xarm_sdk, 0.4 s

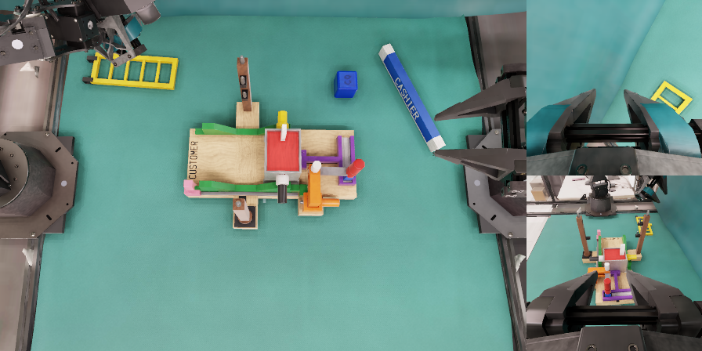R 16 -215 248, 8 93 -37, 100 -8 1, 36. L 269 232 176, 74 -22 -64, -66 -43 -61, 37. Camera -130 10 673, 22 0 -98, 0 -100 0
right.set_servo_cartesian([16.4, -214.9, 248.3, 178.5, -68.6, 86.8])
right.set_gripper_position(483)
left.set_servo_cartesian([268.9, 231.9, 176.2, -136.3, -27.7, -80.7])
left.set_gripper_position(501)

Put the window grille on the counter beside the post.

right.set_servo_cartesian([16.3, -215.0, 248.0, 178.7, -68.6, 86.6])
right.set_gripper_position(494)
left.set_servo_cartesian([272.6, 250.3, 161.0, -145.5, -31.1, -64.7])
left.set_gripper_position(507)
